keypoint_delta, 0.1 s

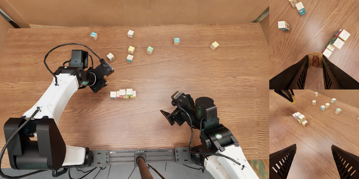R 160 667 157, -52 64 56, 73 0 68, 94. L -146 686 275, 36 89 26, 63 -3 -78, 29. Camera 790, 0 95 32, 100 0 0

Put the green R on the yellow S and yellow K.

R500500500496500497503500503 L514484498507495486540491481
